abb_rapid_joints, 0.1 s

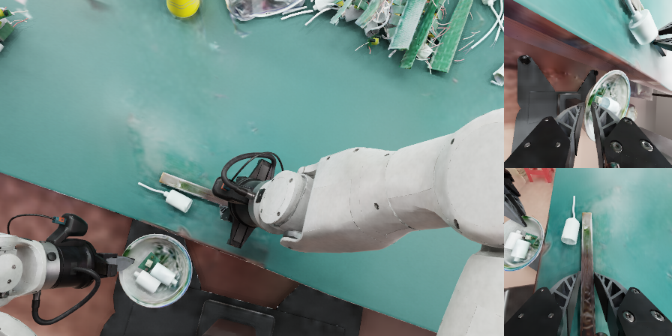R joints -160 87 118 -114 100 -3 -10, 280 60 18, 6 49 -87, 99 -10 1, 20. L joints 143 17 -63 -124 -112 -12 -9, 130 219 -25, 23 -55 -81, 6 -82 57, 9. Camera 155 -13 866, 22 6 -97, 25 -97 0
T_ROB_R: MoveAbsJ [-159.7,86.6,118.3,-113.8,100.4,-3.2,-9.8], vmax, fine, tool0;
T_ROB_R: g_MoveTo 19.9;
T_ROB_L: MoveAbsJ [143.4,16.9,-63.4,-123.8,-111.8,-11.6,-8.7], vmax, fine, tool0;
T_ROB_L: g_MoveTo 8.9;

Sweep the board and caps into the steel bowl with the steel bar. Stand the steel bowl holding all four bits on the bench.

T_ROB_R: MoveAbsJ [-159.9,86.7,118.6,-114.3,101.2,-2.9,-10.2], vmax, fine, tool0;
T_ROB_R: g_MoveTo 0.0;
T_ROB_L: g_MoveTo 0.0;
